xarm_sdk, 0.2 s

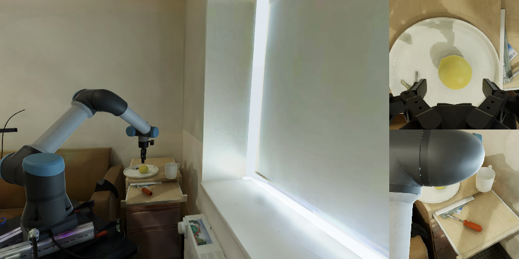R 696 329 105, 0 0 -100, -70 -71 0, 85. Camera -208 -836 540, 79 60 -13, 60 -80 2
arm.set_servo_cartesian([696.2, 328.8, 104.8, -179.9, 0.1, -44.4])
arm.set_gripper_position(848)

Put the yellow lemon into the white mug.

arm.set_servo_cartesian([696.1, 328.9, 92.9, -180.0, 0.1, -44.4])
arm.set_gripper_position(849)
